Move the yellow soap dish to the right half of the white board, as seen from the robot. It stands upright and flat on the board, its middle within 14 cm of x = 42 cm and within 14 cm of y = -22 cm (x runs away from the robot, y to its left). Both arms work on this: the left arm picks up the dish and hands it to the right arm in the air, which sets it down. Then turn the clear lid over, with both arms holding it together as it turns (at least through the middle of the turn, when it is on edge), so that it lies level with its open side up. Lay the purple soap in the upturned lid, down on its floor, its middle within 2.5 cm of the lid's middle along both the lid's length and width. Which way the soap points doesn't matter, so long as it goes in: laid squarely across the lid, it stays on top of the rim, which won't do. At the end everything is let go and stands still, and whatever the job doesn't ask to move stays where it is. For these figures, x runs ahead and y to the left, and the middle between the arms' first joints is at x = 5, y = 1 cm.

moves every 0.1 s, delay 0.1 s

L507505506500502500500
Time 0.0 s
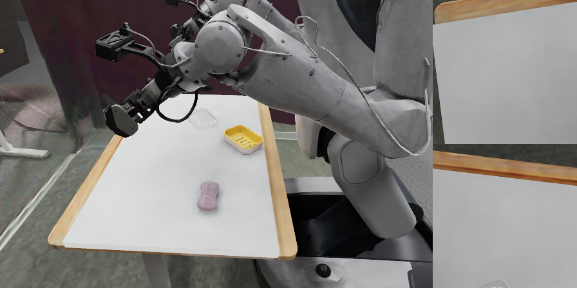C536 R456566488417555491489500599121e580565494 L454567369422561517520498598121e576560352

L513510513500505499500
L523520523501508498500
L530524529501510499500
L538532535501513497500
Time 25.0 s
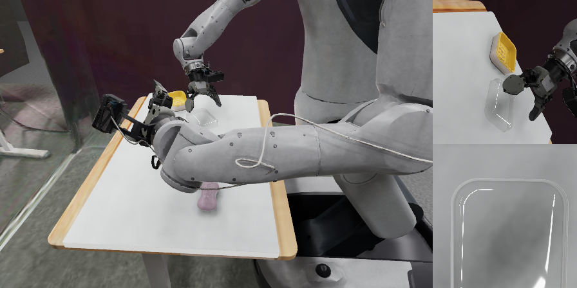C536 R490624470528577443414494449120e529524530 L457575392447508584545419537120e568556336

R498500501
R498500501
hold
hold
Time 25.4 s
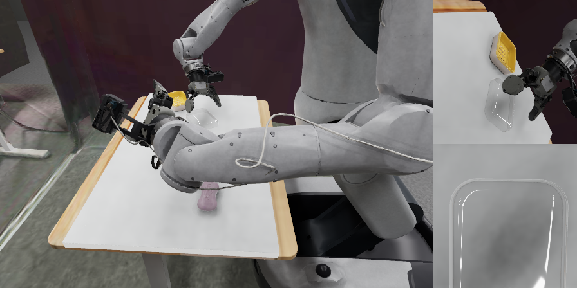C536 R490624470528577443414494449120e528523529 L457575392447508584545419537120e568556336

hold
R500502498
R500504496
R502506495
R502506496
R502506496500501499500
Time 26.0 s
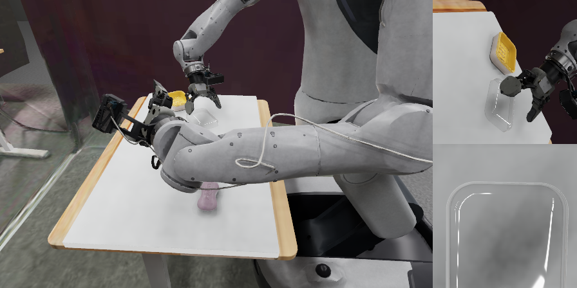C536 R490625469528578443414494449120e527524528 L457575392447508584545419537120e568556336

R501506495e494497495
R502506495e493496495
R502506497
R501505496
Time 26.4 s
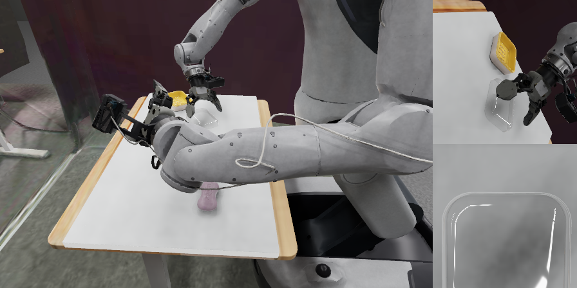C536 R491628467528577443414494450120e526524527 L457575392447508584545419537120e568556336

R502506496500501500500
R502504497
R501504499
R500505499e494498495
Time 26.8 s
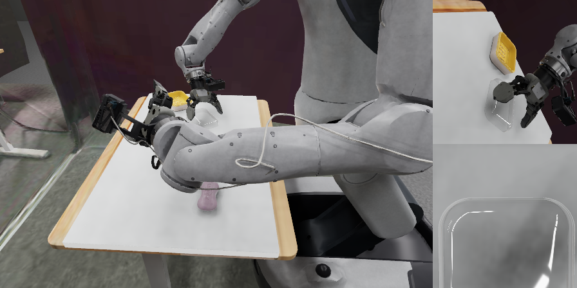C536 R491629466528578443414494450120e525525526 L457575392447508584545419537120e568556336

R501507499e494499493
R501508501
R500507500
R501508500
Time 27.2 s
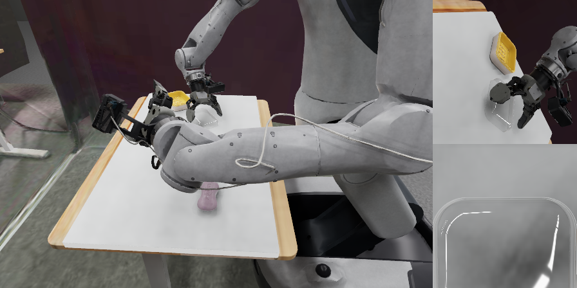C536 R491632466527577443413494450120e524525524 L457575392447508584545419537120e568556336

R501508499
R501508499
R502506500
R502503500
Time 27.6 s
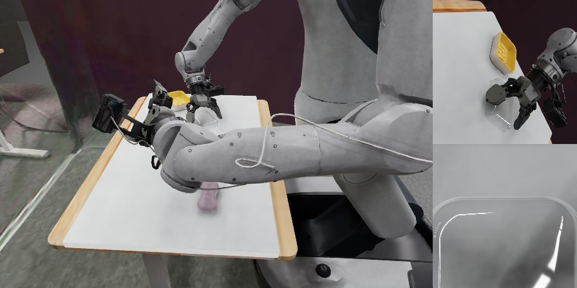C536 R491635466527577443413494450120e523527522 L457575392447508584545419537120e568556336

hold
hold
hold
R501501500500500500460
R501501500500500500460
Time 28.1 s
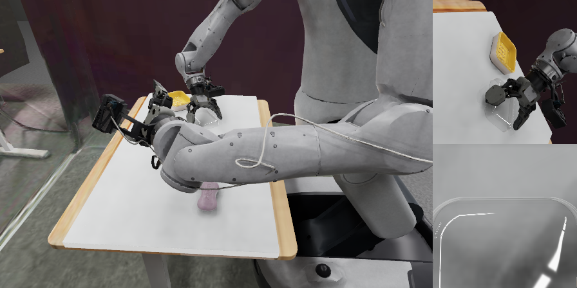C536 R491635466527577443413494450113e523527521 L457575392447508584545419537120e568556336

R501500500500500500469
R500500500500500500473
R500500500500500500473
R500500500500500500473
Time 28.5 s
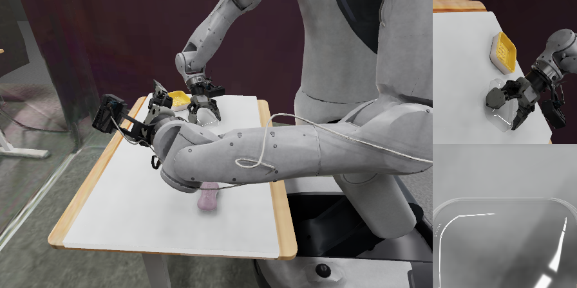C536 R491635466527577443413494450103e524527522 L457575392447508584545419537120e568556336

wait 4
R500489500 L502500502502501499500
R500479500 L503500504505501498500
R492463495498506499490 L505501507508501497500
R487454490497511497490 L506501509511501496500
R481453483495518495490 L508502511513501495500
